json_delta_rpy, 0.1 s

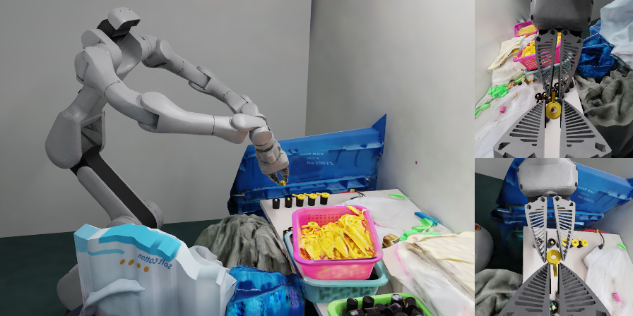R 606 69 167, 8 63 -77, 85 35 38, 14. L 595 102 158, 57 -61 -54, -82 -44 -37, 29. Camera 1068 -1665 907, -32 88 -34, 94 34 0

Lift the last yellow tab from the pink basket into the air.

{"right": {"position": {"x": 2.7, "y": -9.7, "z": 4.7}, "rotation": {"roll": 0.3, "pitch": 0.6, "yaw": -2.4}, "grip": 0.13}, "left": {"position": {"x": -1.4, "y": 1.8, "z": -3.4}, "rotation": {"roll": -0.4, "pitch": 0.4, "yaw": 1.9}, "grip": 0.19}}
